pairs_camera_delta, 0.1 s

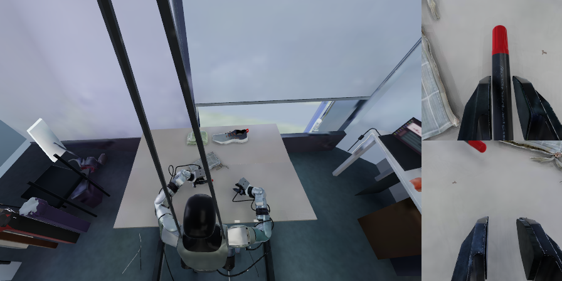R 154 293 1031, -71 2 71, 52 -66 54, 26. L -49 267 1075, 66 39 64, 18 75 -63, 17. Camera 1052, -2 -64 -77

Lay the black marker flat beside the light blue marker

R: position x=+0 y=+0 z=+0 rotation rx=+0.0 ry=+0.1 rz=+0.0 grip=+1 | L: position x=+0 y=-3 z=-2 rotation rx=-0.4 ry=+0.6 rz=-0.7 grip=-12
